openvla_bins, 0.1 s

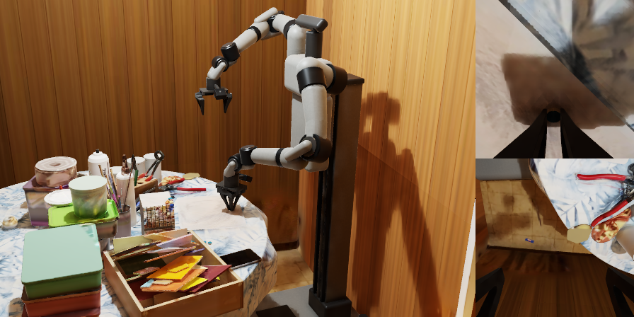R -95 -189 2197, 0 94 35, -94 11 -31, 89. L -25 182 2042, -1 94 35, 81 21 -55, 12. Camera 889, 0 -94 -34

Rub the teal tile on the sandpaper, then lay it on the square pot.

128 128 128 128 128 128 253 117 127 126 128 128 128 10
